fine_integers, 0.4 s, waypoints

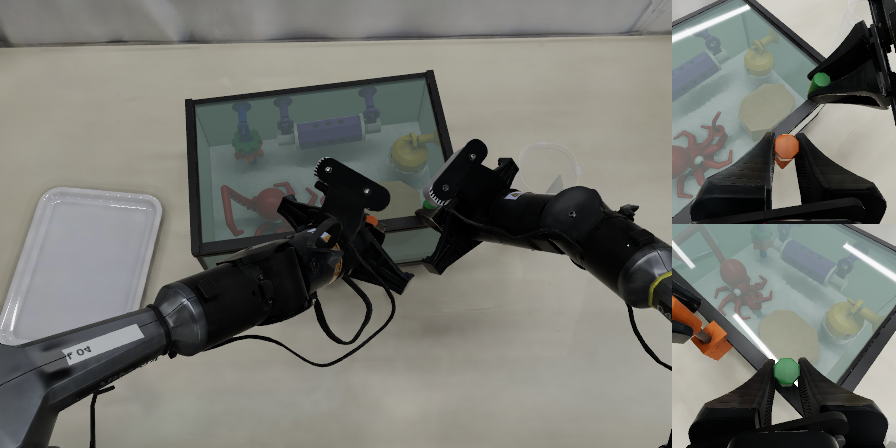R 323 -111 163, 44 52 -74, 77 -64 1, 18. L 287 -30 191, 53 -42 -73, -61 -79 1, 17. Camera 3 4 852, 40 1 -92, -2 -100 -1
32270,-11124,16342,-24184,-11425,-9514,1811,28707,-3029,19147,25751,-8653,10031,1654

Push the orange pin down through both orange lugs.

31915,-11105,16348,-24142,-11480,-9245,0,28713,-3078,17475,25694,-8764,10088,0
